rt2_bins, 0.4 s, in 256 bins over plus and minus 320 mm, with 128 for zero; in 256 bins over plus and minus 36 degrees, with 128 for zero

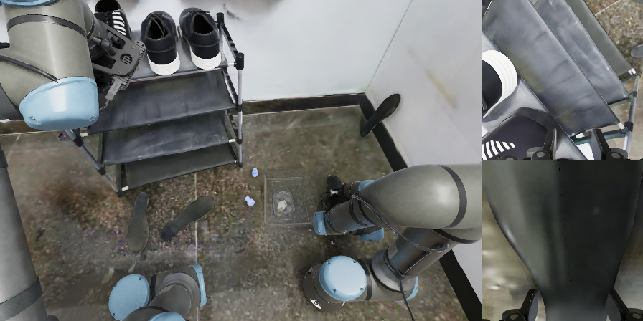R 361 -465 14, 42 -3 -91, 7 100 0, 66. L 382 239 660, 54 15 -83, -77 48 -41, 35. Camera -111 -9 1007, 57 -4 -82, -8 -100 -1

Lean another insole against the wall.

0 132 124 148 111 134 144 94 128 128 128 128 128 128 153
